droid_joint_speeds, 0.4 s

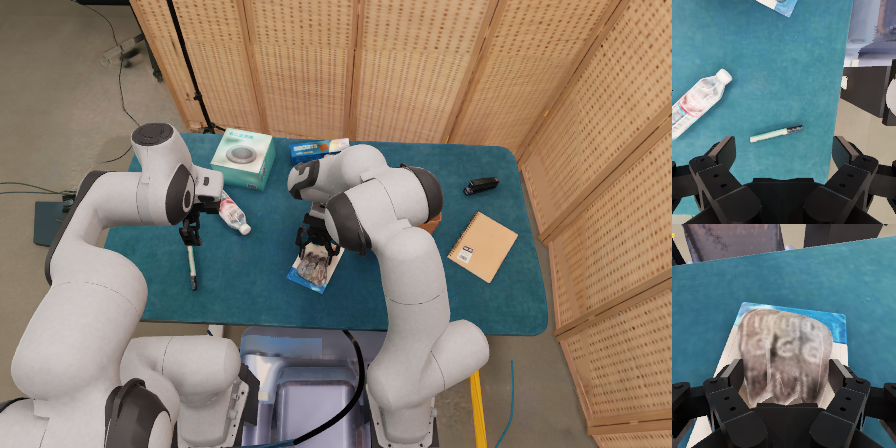R joints 24 37 -4 -114 29 109 151, 376 -14 18, -67 20 -71, 28 96 1, 74. L joints 1 -41 0 -154 1 113 45, 331 258 311, 0 2 -100, -100 -2 0, 85. Camera -153 -44 1174, 49 -3 -87, -1 -100 3

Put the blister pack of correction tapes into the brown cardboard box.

[0.12, -0.64, -0.05, -0.31, -0.29, 0.07, 0.10, 0.60, 0.00, 0.00, 0.00, 0.00, 0.00, 0.00, 0.00, 0.00]
